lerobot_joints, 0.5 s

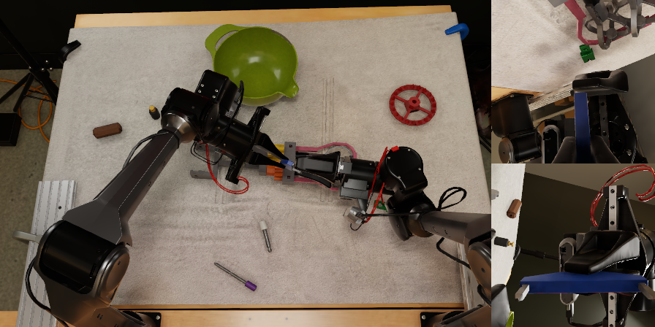R joints 22 98 -25 -71 -59 -102, 283 -31 151, 17 99 1, -25 3 97, 88. L joints -23 100 -73 56 55 -89, 294 11 154, -23 -80 -56, 87 -42 24, 8. Camera -33 17 968, 37 6 -93, 0 -100 -7
{"right_j1.pos": 22.4, "right_j2.pos": 98.4, "right_j3.pos": -24.7, "right_j4.pos": -70.8, "right_j5.pos": -59.0, "right_j6.pos": -102.1, "right_grip.pos": 88, "left_j1.pos": -23.0, "left_j2.pos": 99.9, "left_j3.pos": -73.2, "left_j4.pos": 56.0, "left_j5.pos": 55.3, "left_j6.pos": -88.6, "left_grip.pos": 8}

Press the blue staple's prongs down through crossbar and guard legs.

{"right_j1.pos": 18.6, "right_j2.pos": 96.9, "right_j3.pos": -21.7, "right_j4.pos": -72.2, "right_j5.pos": -62.4, "right_j6.pos": -101.9, "right_grip.pos": 88, "left_j1.pos": -23.0, "left_j2.pos": 99.9, "left_j3.pos": -73.2, "left_j4.pos": 56.0, "left_j5.pos": 55.3, "left_j6.pos": -88.6, "left_grip.pos": 0}
